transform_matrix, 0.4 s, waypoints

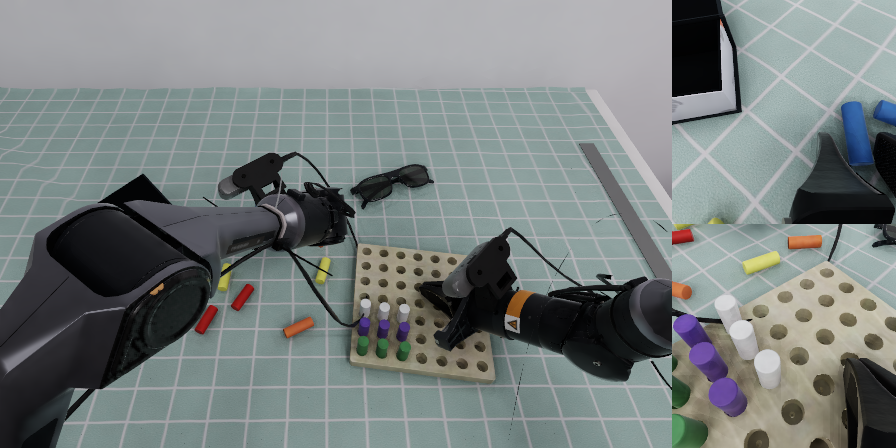R 331 -114 25, 58 60 -55, 71 -70 -1, 0. L 465 142 13, 54 48 -69, 65 -76 -3, 30. Camera 25 32 554, 63 -2 -78, -2 -100 2
right matrix: 0.391 0.715 0.580 0.331 0.390 -0.699 0.599 -0.114 0.833 -0.008 -0.553 0.025; gripper: 0.000
left matrix: 0.539 0.646 0.540 0.465 0.430 -0.762 0.484 0.142 0.724 -0.029 -0.689 0.013; gripper: 0.030

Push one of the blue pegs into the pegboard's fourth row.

right matrix: 0.407 0.717 0.566 0.329 0.406 -0.697 0.591 -0.115 0.818 -0.010 -0.575 0.022
left matrix: 0.536 0.647 0.542 0.472 0.441 -0.762 0.474 0.142 0.720 -0.015 -0.694 0.012; gripper: 0.027
